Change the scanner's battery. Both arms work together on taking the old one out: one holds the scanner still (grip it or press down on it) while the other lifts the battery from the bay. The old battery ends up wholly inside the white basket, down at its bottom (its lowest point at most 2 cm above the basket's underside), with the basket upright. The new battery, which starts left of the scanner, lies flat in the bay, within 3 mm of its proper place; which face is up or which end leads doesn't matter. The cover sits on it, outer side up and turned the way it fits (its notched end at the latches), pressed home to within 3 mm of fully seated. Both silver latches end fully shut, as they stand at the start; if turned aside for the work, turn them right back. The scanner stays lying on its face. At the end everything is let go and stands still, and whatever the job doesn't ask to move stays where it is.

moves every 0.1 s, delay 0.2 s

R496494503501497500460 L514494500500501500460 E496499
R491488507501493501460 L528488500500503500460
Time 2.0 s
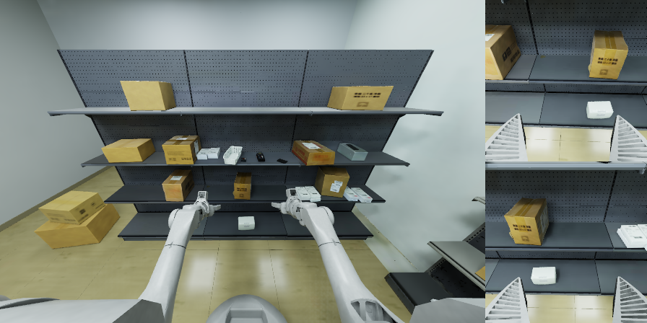C528 R562661409501563578600499500119e555606262 L450666408498563578600504500119e440607262 E500527

R490484509501492501460 L532485501501503500460
R491484509502493500460 L529485502501502500482
R489484509502492500460 L531485501500502500491
R489484510502492501460 L531484502500503500500
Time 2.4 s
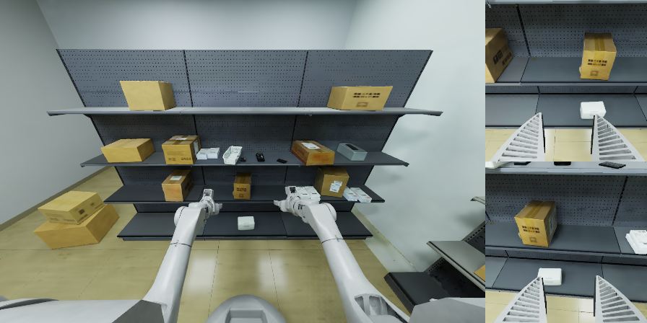C528 R559657412493562578600499509043e559606264 L462662408501563578600503496056e444607263 E500527

R490483511502492501473 L531484502501503500500
R489484510502492501493 L531484502501503501500
R490483510502493500500 L530485502
R490483510502493500500 L530484502500502500500
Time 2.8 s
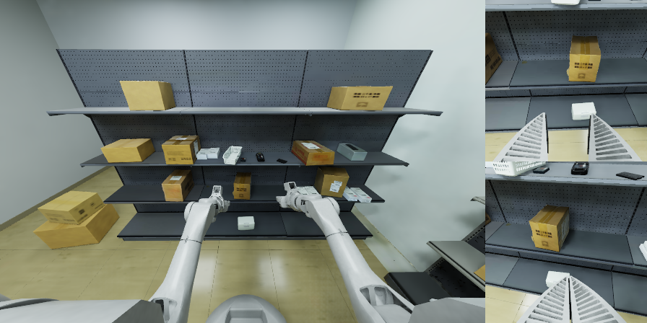C528 R554651415483560578598500522000e565605268 L477656408505563578600504491056e449606266 E500527

R489483509502492501500 L532483502500503500500e507497510
R490484509502492501500 L530483502501503500500e506496510
R490484510502492501500 L531484502501503500500
R490483511502492501500 L533484502500503500500
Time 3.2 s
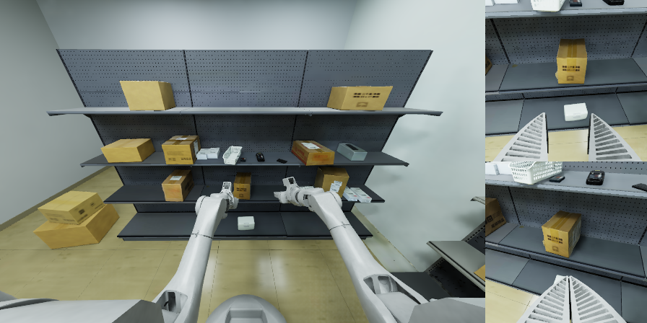C528 R551646418475558577595500531000e569604272 L488651408507562578599504488056e453605269 E500527

R491483510502492500500 L532485502500503500500
R490483510502492500500 L531485502501502500500
R490482511502492501500 L532486501500502500500
R490482510502493501500 L532486501500503500500e505494514
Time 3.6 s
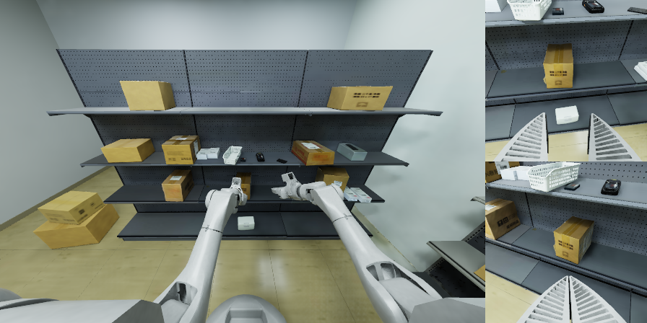C528 R547641421466557575591500541000e574601277 L502645409511562578599503484056e458603273 E500527

R490482510502493501500 L531485502500503500500e503493515
R489483510502492501500 L528486502501503501500
R492484510502493500500 L529487501
R495488507502496500500 L520492501
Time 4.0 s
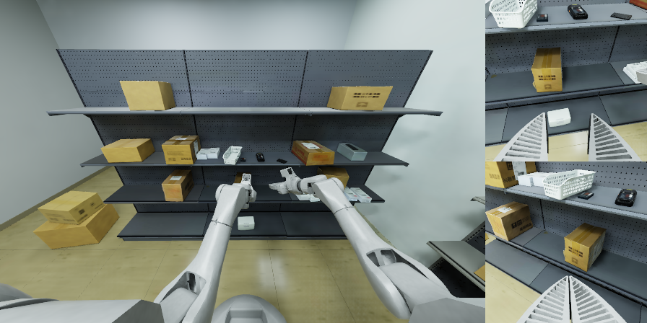C528 R542634424457555571585500552000e577597283 L516639409514561578598503479056e462601277 E500527

R495489506501496501500 L516492501500502500500e500495510
R493491504501496501500 L514492501e497495511
R495490506501496500500 L512493502
R494492504501496500500 L511495501
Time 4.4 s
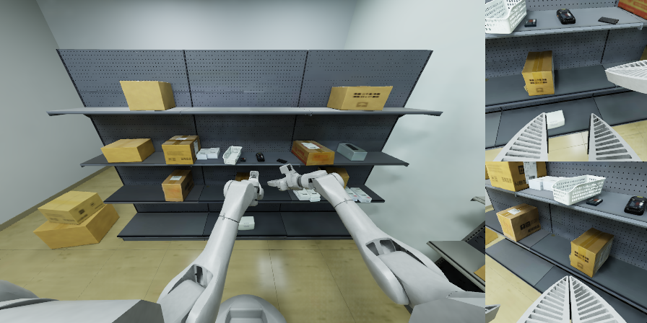C528 R541631426453554570583500556000e579595286 L523636409516561577597503478056e464599280 E500527

R497492504 L511495500500502500500
R496494503501498501500 L509496500e493497508
R496495502 L508498500e492497509
R497495502 L501498503
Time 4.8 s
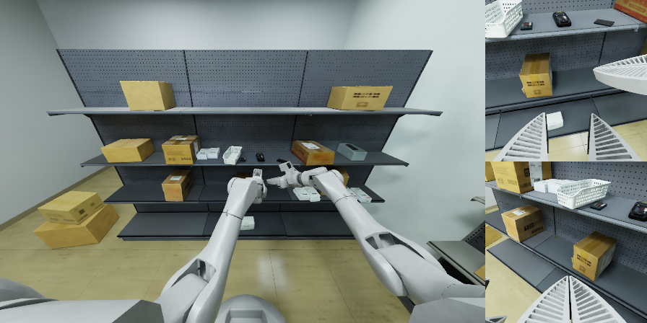C528 R540630427451554568581499559000e579593288 L527634409517562577597503476056e464597282 E500527

R496495501501498500500 L503497502
R496496501 L506497500
R497496502 L507497500e494497507
R497496501500499501500 L505497501e490497508
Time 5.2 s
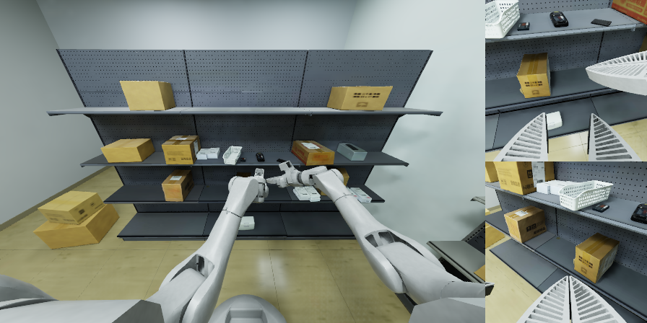C528 R539629428450553568580499560000e580593289 L528634409517562577597504476056e463596285 E500527

R497497501 L497498503
R498497501 L498499502
R498498500
R498498500
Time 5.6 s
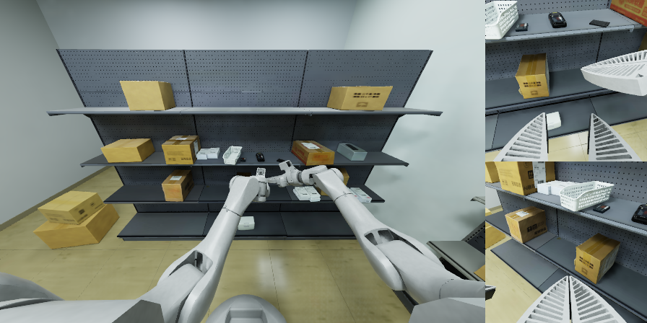C528 R539628428449553568580500560000e580592290 L529633409517562577597504476056e462596286 E500527

R497498500
R498499500
hold
hold
hold
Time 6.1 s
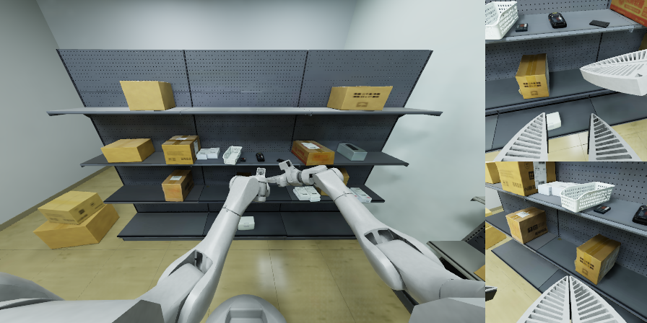C528 R539628428449553567579500561000e580592291 L529633410517561577597504476056e462596287 E500527

B504497501
B509495502
B513493503
B516490504
B518489504
B519489505
B519489505
B519489504
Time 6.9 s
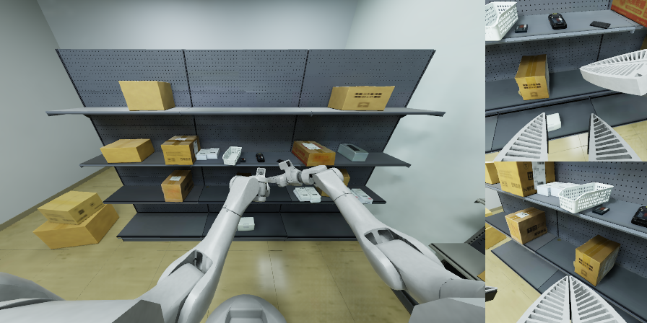C527 R539628429448553567579500561000e582592291 L530633411516561577597504477056e464596287 E500527

B519489505
B519489505
B519488505
B519488505
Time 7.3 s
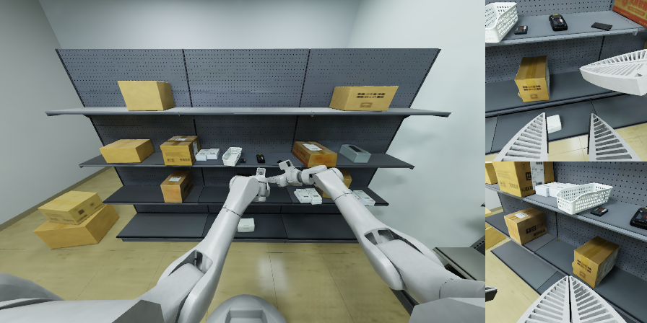C527 R538624429449553567579500561000e580589291 L529629411517561577597504476056e461592288 E500527

B519488504
B519488504
B519489505
B519489505
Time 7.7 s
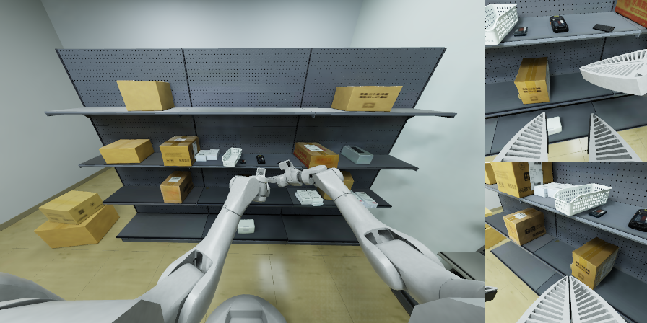C527 R541625434448553567579500561000e583589297 L532630416516561577597504477056e465593292 E500527

B519489505
B519489505
B519489505
B519488505
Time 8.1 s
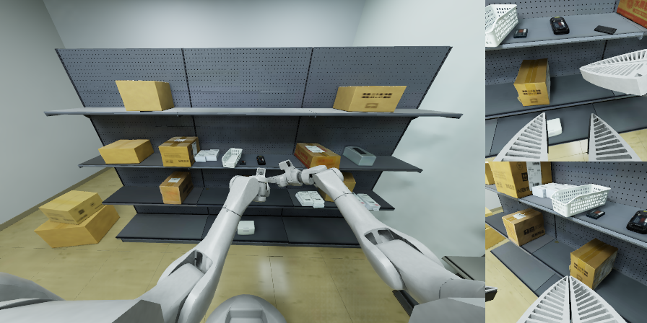C527 R537625433448553567579500562000e579589295 L528630414516561577597504477056e461592290 E500527

B519488504
B519488504
B519488504
B519489505
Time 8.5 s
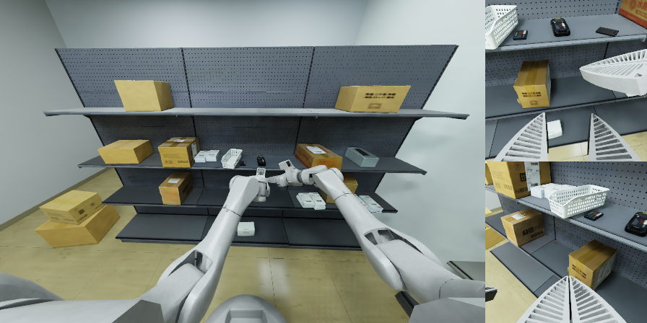C527 R537625433448553567579500562000e580589296 L528630415516561577597504477056e462593291 E500527

B519489505
B519489505
B519489505
B519488505
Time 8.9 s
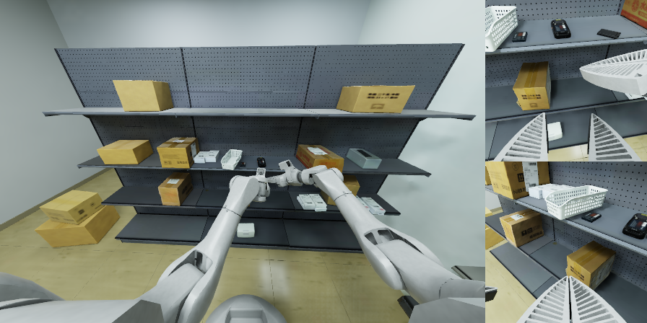C528 R536624435446553566577500563000e582588298 L527629416514561578598504479056e464591291 E500527

B519488504
B519488504
B519488505
B519489505
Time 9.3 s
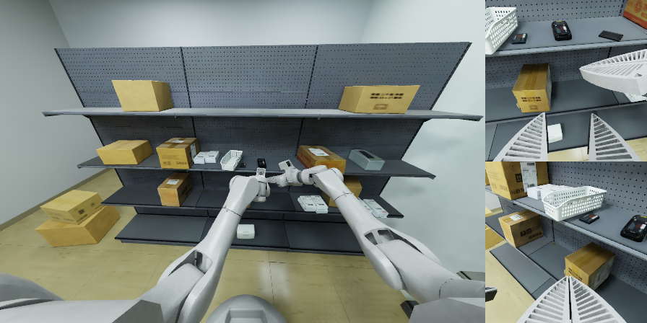C527 R535628433448553567579500562000e578592295 L526633414516561577597504477056e460595290 E500527

B519489505
B519489505
B519489504
B519488504
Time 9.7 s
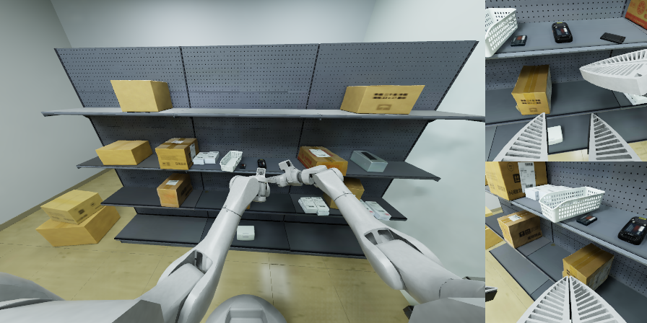C528 R539628432448553567579500561000e581592294 L529633414516561577597504477056e463595290 E500527

B519488505
B519488505
B519488505
B519489505
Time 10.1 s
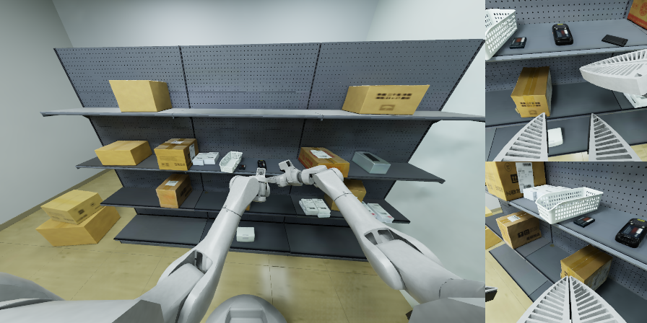C527 R540628430447553567578500562000e584592293 L531633411515561577597504478056e466596287 E500527

B519489505
B519489505
B519489504
B519488504
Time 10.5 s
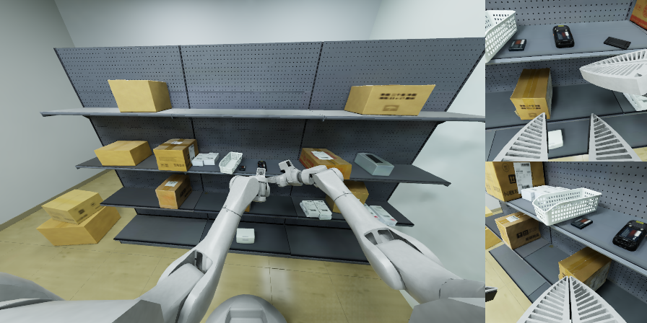C528 R536627428448553567579500561000e578592289 L527632409517561577597504476056e459595286 E500527

B519488504
B519488505
B519488505
B519489505
